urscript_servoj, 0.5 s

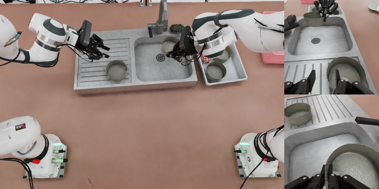R joints 25 21 10 -125 92 153 -127, 488 -110 134, 16 71 -69, 98 -21 0, 10. L joints 20 9 -40 -136 -69 136 127, 464 219 193, -1 -77 -64, -100 2 0, 43. Camera -99 33 1037, 36 1 -93, 0 -100 -1
servoj([0.4444, 0.3598, 0.1787, -2.1819, 1.6136, 2.6720, -2.2175]) # right
rq_move(227) # right
servoj([0.3465, 0.1595, -0.7049, -2.3744, -1.1968, 2.3735, 2.2164]) # left
rq_move(132) # left

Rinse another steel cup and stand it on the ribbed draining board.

servoj([0.4847, 0.4243, 0.1959, -2.1043, 1.6349, 2.7375, -2.1840]) # right
rq_move(254) # right
rq_move(133) # left
